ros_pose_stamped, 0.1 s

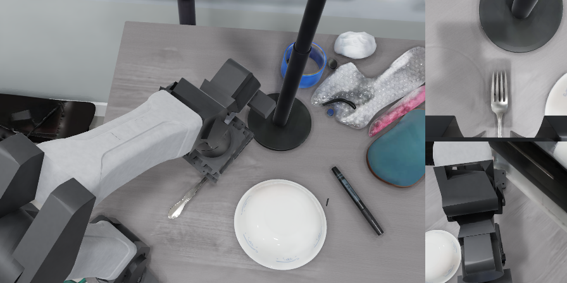R 209 36 37, 26 4 -97, 13 -99 -1, 31. Camera 35 -182 791, 27 30 -92, 75 -66 0
pose: {position: {x: 0.2092, y: 0.0356, z: 0.0373}, orientation: {x: -0.989, y: -0.065, z: -0.130, w: 0.013}}
gripper: {position: 0.0314}

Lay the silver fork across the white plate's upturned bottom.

pose: {position: {x: 0.2021, y: 0.0369, z: 0.0206}, orientation: {x: -0.991, y: -0.064, z: -0.118, w: 0.011}}
gripper: {position: 0.0318}
